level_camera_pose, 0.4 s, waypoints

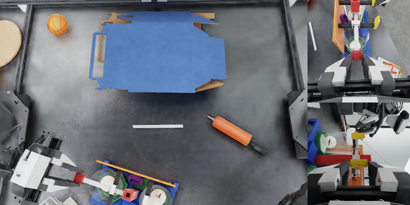R -44 642 -80, -59 -3 80, 1 -100 -3, 32. L -188 641 27, 68 70 -20, -31 2 -95, 20. Camera 781, -2 95 30, 100 2 0
R489660230441497580501400497032 L453660257568570480469502405020

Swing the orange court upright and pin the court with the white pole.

R489661230440498580500400498021 L458660255568570480470501405007
